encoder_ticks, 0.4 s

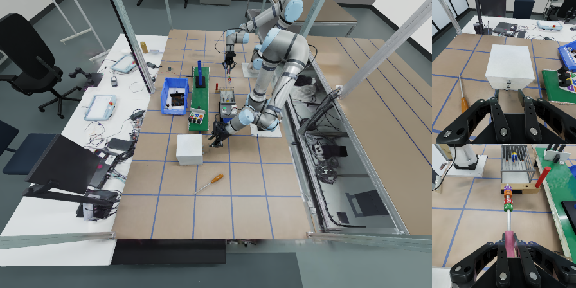R joints 82 -107 143 -120 -60 -102, 304 -142 130, -2 51 -86, 100 5 1, 20. L joints -28 -89 -132 -24 59 47, 459 662 191, 61 7 -79, 13 -99 1, 49. Camera 461 1142 1032, -4 -49 -87, -100 0 5
2983,830,3673,680,1369,890,20,1733,1035,543,1769,2718,2582,49

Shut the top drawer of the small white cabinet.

2983,830,3673,680,1369,890,0,1724,1042,550,1763,2751,2540,49
